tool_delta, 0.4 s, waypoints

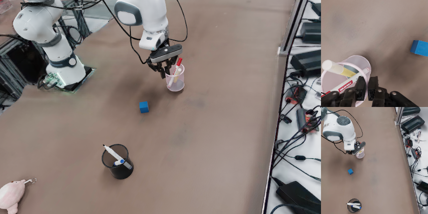R -56 627 744, 3 100 4, -94 5 -34, 3. Camera 738, -9 74 66, 99 12 0

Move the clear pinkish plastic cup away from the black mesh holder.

R423484503499503499497
